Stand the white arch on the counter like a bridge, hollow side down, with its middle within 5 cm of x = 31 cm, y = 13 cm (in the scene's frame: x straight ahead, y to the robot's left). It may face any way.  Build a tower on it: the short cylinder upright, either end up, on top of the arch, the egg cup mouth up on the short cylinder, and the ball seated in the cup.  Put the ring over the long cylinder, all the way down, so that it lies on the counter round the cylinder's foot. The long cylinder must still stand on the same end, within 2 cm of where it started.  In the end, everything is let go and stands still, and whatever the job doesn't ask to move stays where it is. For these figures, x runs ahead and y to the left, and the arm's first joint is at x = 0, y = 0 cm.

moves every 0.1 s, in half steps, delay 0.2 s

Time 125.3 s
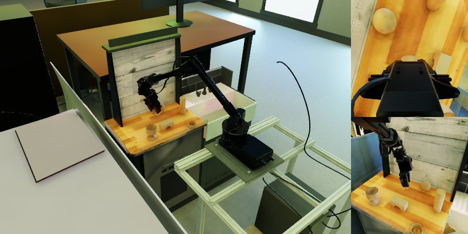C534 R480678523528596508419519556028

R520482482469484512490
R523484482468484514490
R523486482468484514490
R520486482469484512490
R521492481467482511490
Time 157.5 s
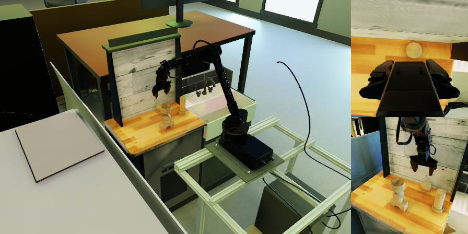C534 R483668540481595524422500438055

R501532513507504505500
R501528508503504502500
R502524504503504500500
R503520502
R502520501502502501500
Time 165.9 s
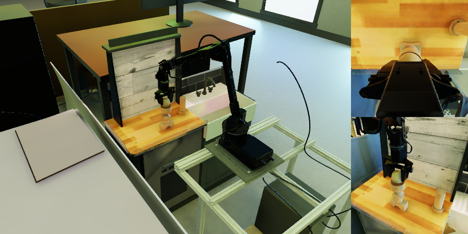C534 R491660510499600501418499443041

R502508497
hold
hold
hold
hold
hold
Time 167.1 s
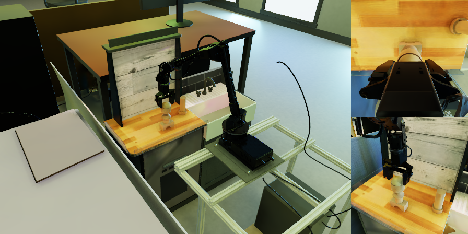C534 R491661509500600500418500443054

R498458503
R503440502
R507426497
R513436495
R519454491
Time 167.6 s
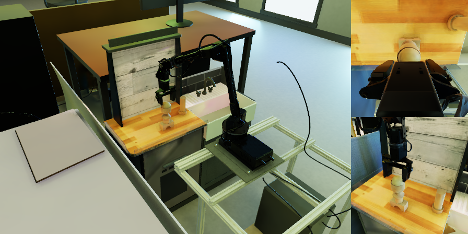C534 R492654508502600498418501443054

R513474495
R508486499
R506494499
R506494499
R504494501
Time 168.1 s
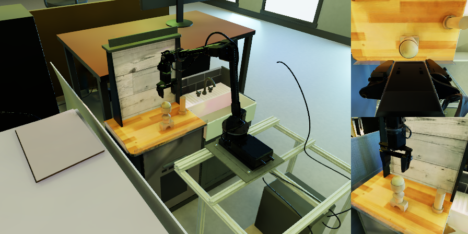C534 R493648507499600501418499443054

R504494501
R503494500
hold
hold
hold
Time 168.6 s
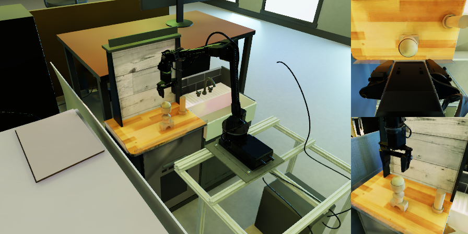C534 R493647507499600501418500443054

hold
hold
hold
hold
hold
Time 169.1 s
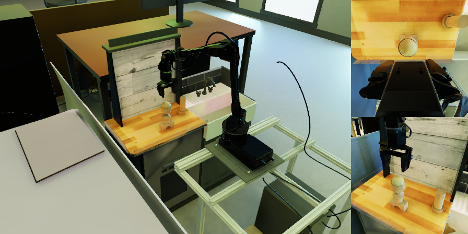C534 R494647507499600501418500443054

hold
hold
hold
hold
hold
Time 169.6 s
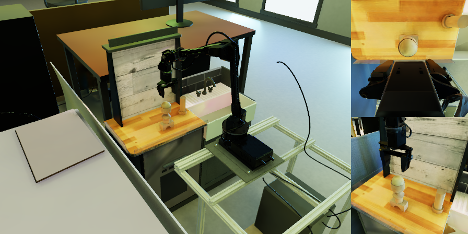C534 R494647507499600501418500443054

hold
hold
hold
hold
hold
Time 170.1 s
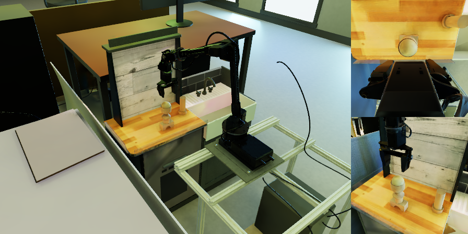C534 R494647507499600501418500443054

done
